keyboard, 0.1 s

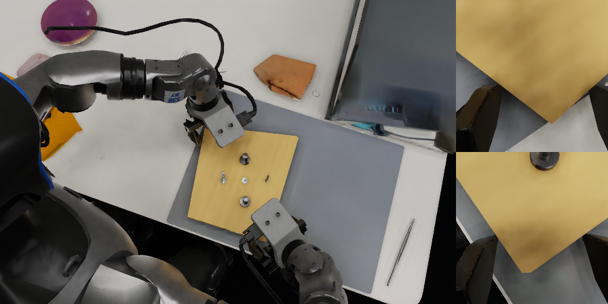R 69 720 71, -36 82 44, 79 1 62, 61. L -26 727 256, 13 96 -25, -84 -3 -54, 61. Camera 749, 0 96 29, 100 0 0

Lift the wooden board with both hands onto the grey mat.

R> d3 f2 s2 x4 L> d2 f2 x4
